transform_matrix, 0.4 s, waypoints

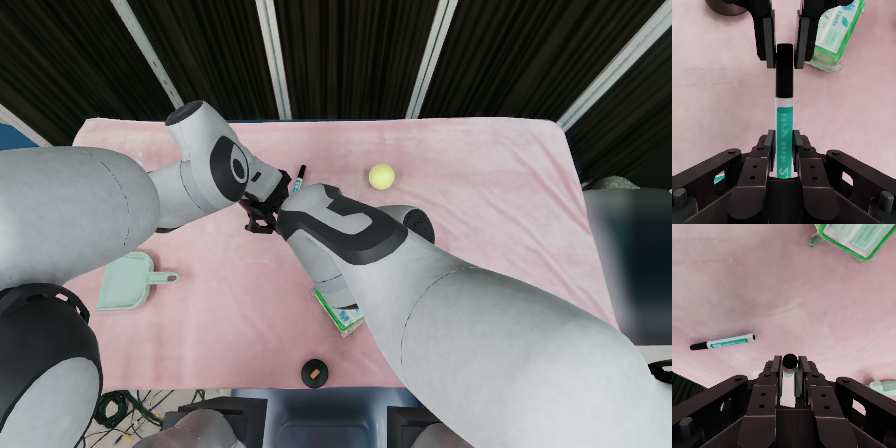R 423 45 156, 26 51 -82, -90 45 -1, 15. L 459 116 123, -20 -38 -90, -89 45 1, 15. Camera 163 -14 881, 37 1 -93, 5 -100 1
right matrix: -0.362 -0.895 0.259 0.423 -0.739 0.445 0.506 0.045 -0.568 -0.008 -0.823 0.156; gripper: 0.015
left matrix: -0.403 -0.893 -0.198 0.459 -0.810 0.449 -0.378 0.116 0.426 0.008 -0.905 0.123; gripper: 0.015

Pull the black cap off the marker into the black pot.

right matrix: -0.365 -0.897 0.249 0.402 -0.737 0.442 0.512 -0.025 -0.569 0.004 -0.822 0.178; gripper: 0.000
left matrix: -0.401 -0.896 -0.190 0.461 -0.811 0.443 -0.382 0.124 0.426 0.001 -0.905 0.124; gripper: 0.000
